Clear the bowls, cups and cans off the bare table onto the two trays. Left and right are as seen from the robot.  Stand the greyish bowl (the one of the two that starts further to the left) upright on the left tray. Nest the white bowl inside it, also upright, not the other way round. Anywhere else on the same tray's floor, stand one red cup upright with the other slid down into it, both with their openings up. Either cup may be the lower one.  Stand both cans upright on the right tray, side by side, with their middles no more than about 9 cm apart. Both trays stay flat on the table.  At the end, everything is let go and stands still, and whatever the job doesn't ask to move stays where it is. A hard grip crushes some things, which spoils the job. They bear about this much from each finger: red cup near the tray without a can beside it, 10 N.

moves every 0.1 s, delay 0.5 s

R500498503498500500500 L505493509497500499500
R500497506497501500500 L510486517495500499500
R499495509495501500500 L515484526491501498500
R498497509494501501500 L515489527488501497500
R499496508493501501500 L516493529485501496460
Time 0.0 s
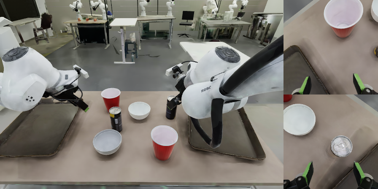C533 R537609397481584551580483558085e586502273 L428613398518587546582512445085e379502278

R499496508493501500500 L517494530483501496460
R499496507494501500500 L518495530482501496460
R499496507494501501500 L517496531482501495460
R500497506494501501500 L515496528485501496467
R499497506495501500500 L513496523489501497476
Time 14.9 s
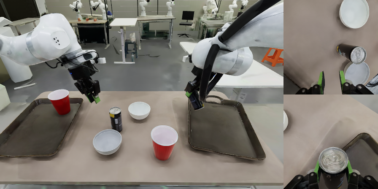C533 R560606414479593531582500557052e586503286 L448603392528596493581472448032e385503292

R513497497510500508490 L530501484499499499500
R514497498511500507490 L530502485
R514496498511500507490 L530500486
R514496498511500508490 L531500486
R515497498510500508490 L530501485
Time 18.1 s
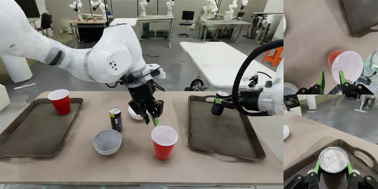C533 R590608406448542574582499557052e607505272 L508605360530595492581470449032e399506297

L502510497
L504519495
L506525496
L507522498
R500509500 L504516498
R500519500 L503512498
R500520500 L502507499500500499475
R500513501 L502504500500500499475
R501504501 L501502500500501499478
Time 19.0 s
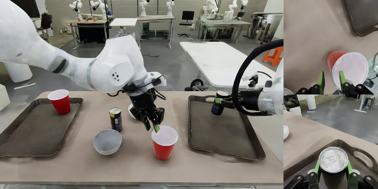C533 R590608406448542575582499557052e607505273 L509613359530595492581470449032e401507298

R501504499 L501501500499501500487
R500503499500500501533 L501501500499500500495
R500502499500500501533
R500501499500500500533 L505499498
R501501499500500499526 L508499496
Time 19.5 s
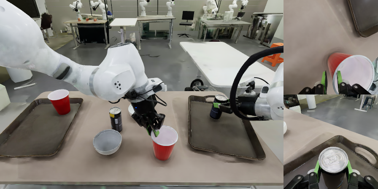C533 R590615406448542574582499557052e603504280 L510617358530595493581470449016e403508300

R501496498499500500517 L513493493
R500489498499500500508 L514489493
R501472496 L510472495
R503459495 L505461497
R503472495 L500472499
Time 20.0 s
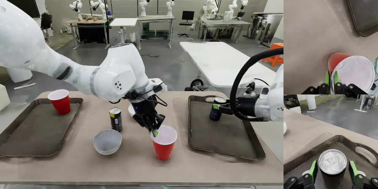C533 R590615406448542575582499557072e603505280 L511617358530595492580470449007e403508300

R501495496 L499493499
R498509498 L500508501
L501502502
L500497500
hold
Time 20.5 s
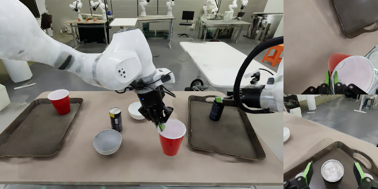C533 R591603406448542575582499557085e608506269 L516605355531595492580470449007e402507298

hold
hold
hold
hold
hold
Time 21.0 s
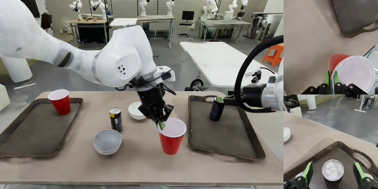C533 R591603405448543574582500557085e609506267 L516605355530595492580470449007e401507297

R490500498 L490492505
R481500497499500499500 L481483510
R474501496498501498500 L473477512
R474500496498501498500 L474478510
R474500495497501498500 L475483510
R475500495497501498500 L475483511
R474500496497500498500 L474483511
R474501496497500498500 L473484511
R475501496496501497500 L472487512
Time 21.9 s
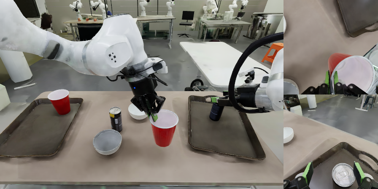C533 R583603404449545573582500557085e609506266 L508598360530595492581470449007e397505294

R473500496496501497500 L472488512
R473500497495501497500 L472489512
R474501497495501497500 L472490512
R474501497495500496500 L471492513500500500500
R473501496495500496500 L471493513
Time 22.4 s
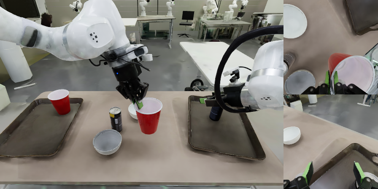C533 R570603401451550571582500557085e607506267 L494590367530595492581470449007e391503290

R474502496495501497500 L471494513
R474501496495501497500 L470494513
R474501497495501496500 L470495513
R473501497495500496500 L470496513500501501500
R473502496495500496500 L471497514
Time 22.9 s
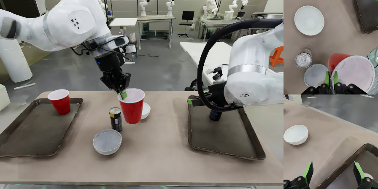C533 R556603399454559567582500557085e603505270 L479585375530595493581471449007e387503287

R475502496494500496500 L471497514
R474501495494501496500 L470497514
R472503493493501496500 L470497514
R468504493493500495500 L471497514
R469504494493500495500 L471497514500500500500
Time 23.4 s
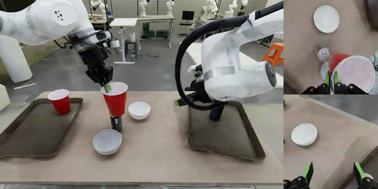C533 R542604397458567561582500557085e598504274 L464582383529595493581472449007e384502286

R473502495494501496500 L471499515
R475500496495501497500 L472499515
R474501496495501496500 L471499515500501501500
R473502496494500496500 L471498514
R473502496494500496500 L471498514
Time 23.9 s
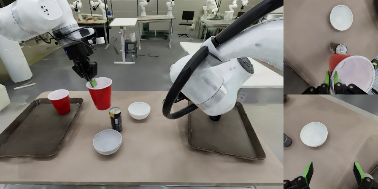C533 R528604394462575554582500557085e589503272 L448581392529596493581472449007e382502287

R473501497495501497500 L471499515
R474502496495501497500 L471500515
R473502496495500497500 L472500515
R473500497495500497500 L471500515
R472501497495500497500 L471500515500500500500
